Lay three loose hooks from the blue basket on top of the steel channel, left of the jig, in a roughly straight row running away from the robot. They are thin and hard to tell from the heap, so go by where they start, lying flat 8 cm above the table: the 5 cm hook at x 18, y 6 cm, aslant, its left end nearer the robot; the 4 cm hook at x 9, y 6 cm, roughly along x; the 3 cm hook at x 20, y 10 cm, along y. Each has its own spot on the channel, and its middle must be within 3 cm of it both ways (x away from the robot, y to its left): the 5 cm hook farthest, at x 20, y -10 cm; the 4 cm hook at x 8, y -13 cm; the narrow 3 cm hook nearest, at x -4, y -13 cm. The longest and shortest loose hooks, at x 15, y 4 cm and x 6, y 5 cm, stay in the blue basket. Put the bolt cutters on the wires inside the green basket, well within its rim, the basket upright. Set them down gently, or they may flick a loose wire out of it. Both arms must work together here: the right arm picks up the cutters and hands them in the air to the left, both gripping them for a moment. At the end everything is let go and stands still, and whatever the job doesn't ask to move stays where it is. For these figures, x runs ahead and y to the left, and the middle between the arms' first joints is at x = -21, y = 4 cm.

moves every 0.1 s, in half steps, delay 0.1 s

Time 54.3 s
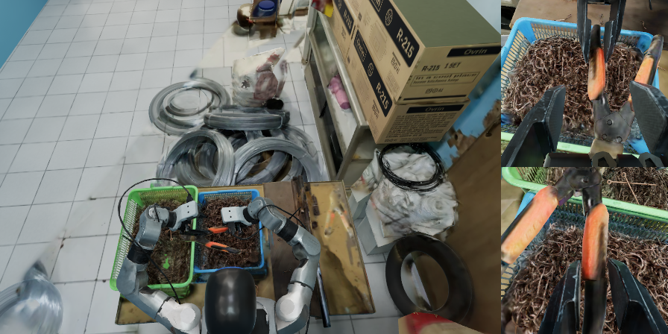C555 R471736346428568490479492597020e537714322 L459721345576563513517499401050e412708299

hold
L502510500
L504520499
L506526499
L507516497500500498500
L506514499
L504514499
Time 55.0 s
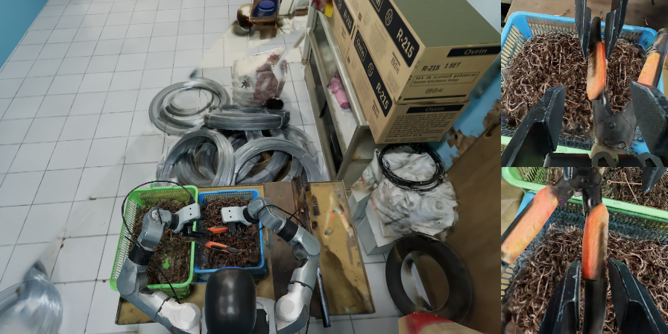C555 R471736346428568490479492597020e537714322 L460725344576564512517498402050e412710299

L504516499
L504514499
L504514501502498498500
L502512500
L502510498
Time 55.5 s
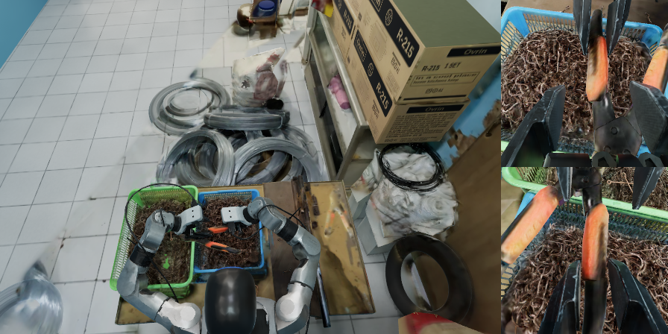C555 R471736346428568490479492597020e537714322 L461729344576563513518499402050e411712298

L502508498
L502508500
L502506500
L502506500
L504506499
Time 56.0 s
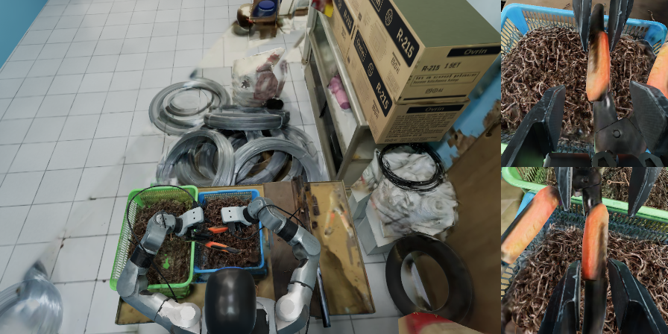C555 R471736346428568490479492597020e537714322 L461731344576563514518499402050e411713298

L504508499
L504508499
L504510499
L504510499
L504510499
